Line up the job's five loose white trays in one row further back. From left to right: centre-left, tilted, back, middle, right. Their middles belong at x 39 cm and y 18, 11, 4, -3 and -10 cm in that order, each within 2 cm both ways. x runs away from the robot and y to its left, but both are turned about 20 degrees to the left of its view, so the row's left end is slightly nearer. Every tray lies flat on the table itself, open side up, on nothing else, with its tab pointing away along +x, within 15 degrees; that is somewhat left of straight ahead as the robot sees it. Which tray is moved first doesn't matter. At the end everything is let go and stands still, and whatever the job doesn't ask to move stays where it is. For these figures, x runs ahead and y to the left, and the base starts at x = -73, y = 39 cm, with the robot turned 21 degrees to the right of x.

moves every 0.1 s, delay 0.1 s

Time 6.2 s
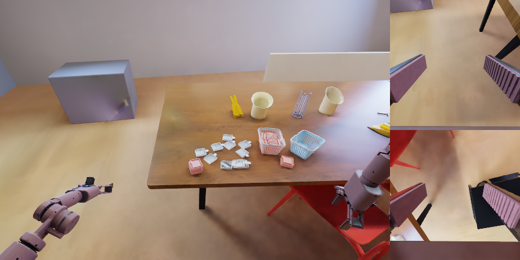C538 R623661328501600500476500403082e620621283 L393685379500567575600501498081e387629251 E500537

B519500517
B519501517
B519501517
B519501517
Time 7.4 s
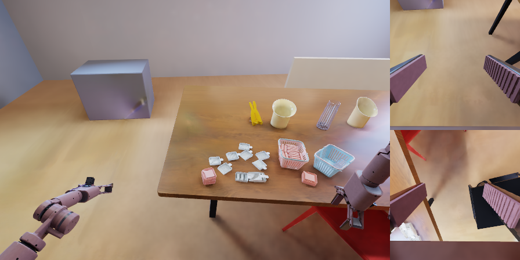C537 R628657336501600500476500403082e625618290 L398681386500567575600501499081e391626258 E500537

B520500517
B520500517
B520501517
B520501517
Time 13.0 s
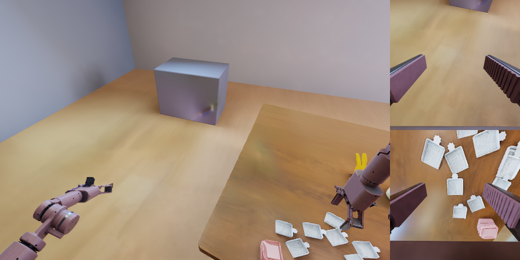C537 R618659330501600500474500403082e614620285 L389683386502567575600501496081e380628258 E495538

E359508
E429501
E483500
hold
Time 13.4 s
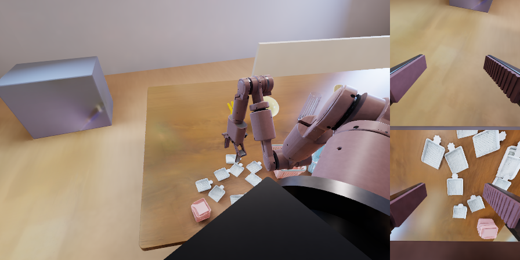C541 R539652385501600500538500408082e564613346 L324677289456567560581501558081e395621182 E463541

hold
R498506502e503501499
R493521504501499499500e511504495
R487539500502498498500e520507490
R484550491500498499500e525507488
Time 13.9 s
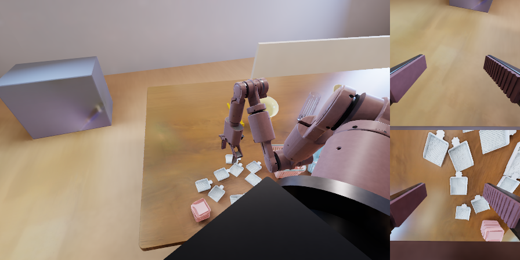C541 R535658386501600502540502408082e566614345 L324677288456567560581501558081e395621182 E463541

R486548483e524506489
R492533485498500501500e516504492
R498514493e506502496
R501503498
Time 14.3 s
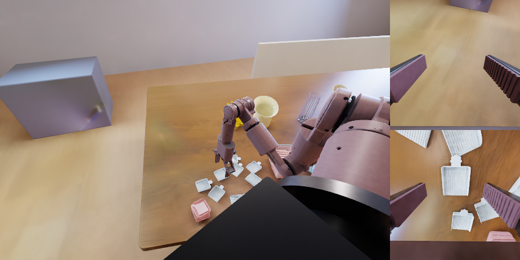C541 R530675381500600501541501409082e574616341 L324677288456567560581501558081e395621182 E463541

hold
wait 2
R501503500500500500494
R502506499500500500494
R502508499500500500488
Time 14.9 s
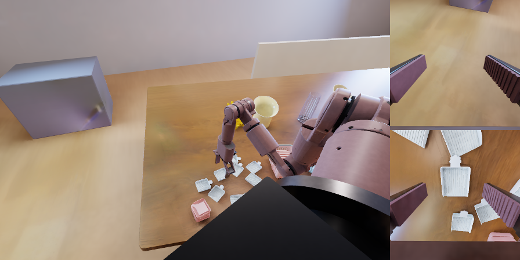C541 R531675381500600501540501408079e574616340 L324677288456567560581501558081e395621182 E463541

R502510499500500500489
R501510499500500500492
R500509500
R500506500
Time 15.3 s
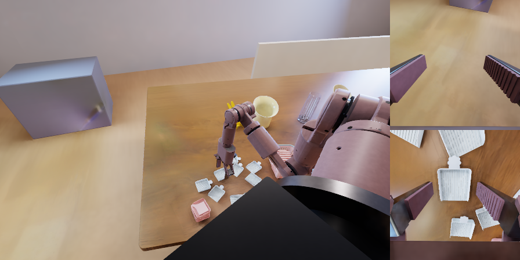C541 R531679381500600501540501408066e575617339 L324677288456567560581501558081e395621182 E463541

R501504499
R501505500
R500504500499500499494
R500502499499500499494
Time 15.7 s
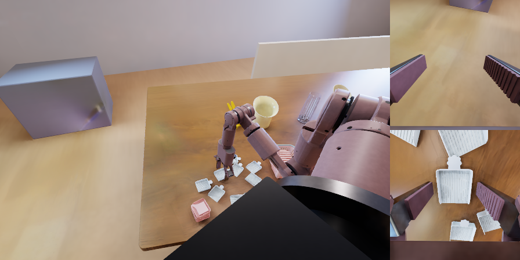C541 R532682381500600501540501408065e576617338 L324677288456567560581501558081e395621182 E463541

R499501500500500500488
R500501500500500500488
R500500500500500500488
R500500500500500500488
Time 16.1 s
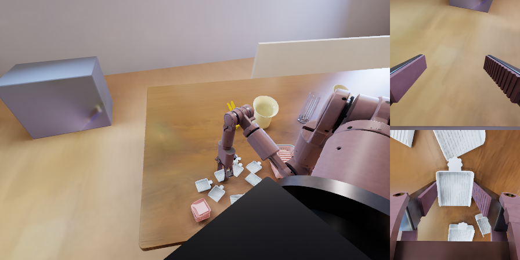C541 R532682380501600500540499408051e576617338 L324677288456567560581501558081e395621182 E463541

R500498500500500500488
R500495500500500500494
R500491501501500500494
R500489501501500500494
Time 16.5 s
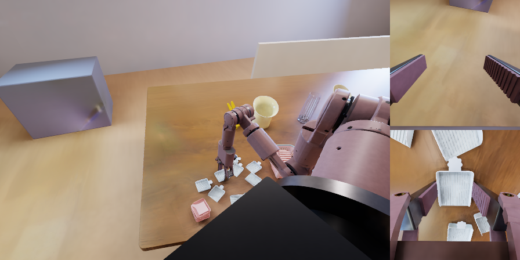C541 R532681380501600500540499408050e575617338 L324677288456567560581501558081e395621182 E463541

R500488500500500500504
R500487500
R499493501
hold
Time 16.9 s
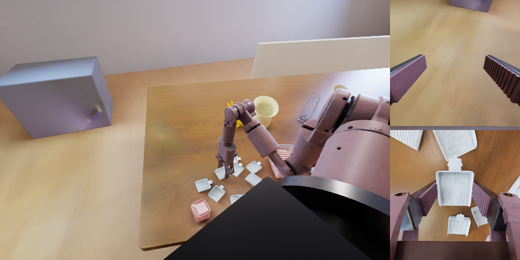C541 R532676380501600500540499408050e575616340 L324677288456567560581501558081e395621182 E463541

hold
hold
R498500503500497501500
R495500505500493500500
R493500507500490500500
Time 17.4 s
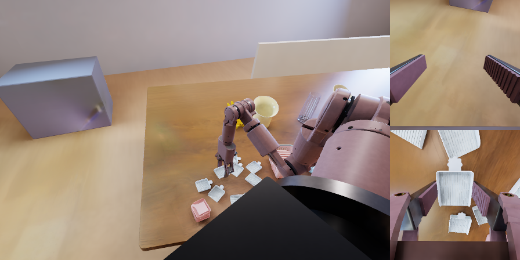C541 R531676381501600500543500410050e575616341 L324677288456567560581501558081e395621182 E463541

R491500508500488500500
R491500508500488500500
R490500509500488500500
R490500509500488500500
